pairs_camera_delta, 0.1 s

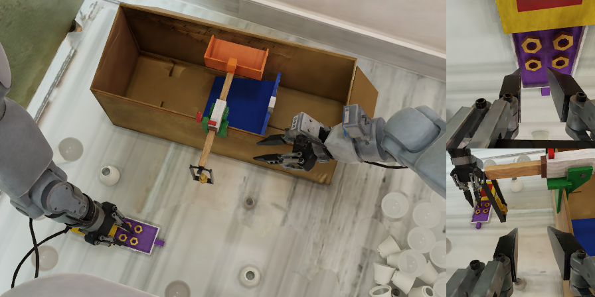R 73 5 1028, -81 9 57, 21 -88 42, 31. L -214 200 1172, 39 44 81, 40 -87 28, 25. Camera 1211, 0 -30 -95

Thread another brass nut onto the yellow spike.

R: position x=+0 y=+0 z=+0 grip=+1 | L: position x=+0 y=+0 z=+4 rotation rx=-0.1 ry=+0.4 rz=+0.5 grip=+1
